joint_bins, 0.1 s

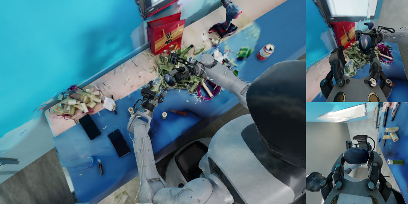R joints -54 -76 72 -57 31 -3 76, 485 -31 210, 17 97 16, -12 18 -98, 73. L joints 67 -66 -60 -82 66 -38 14, 482 33 212, 48 -88 7, -88 -48 1, 73. Camera 183 292 1140, 25 -18 -95, -59 -81 0

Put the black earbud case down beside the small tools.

118 145 133 106 124 139 121 69 139 131 123 111 122 143 111 189
